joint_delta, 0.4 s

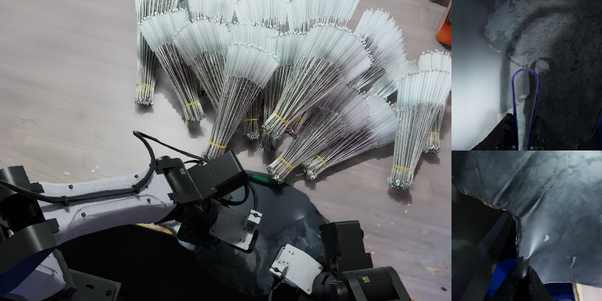R joints 22 56 25 -55 -7 -51, 115 -183 25, 2 13 -99, 96 -29 -2, 9. L joints -46 91 48 -32 16 49, 173 0 35, -5 -37 -93, -99 13 0, 17. Camera 15 7 864, 36 2 -93, 25 -96 7

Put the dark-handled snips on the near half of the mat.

R501494498504506502491 L495520482518479499497
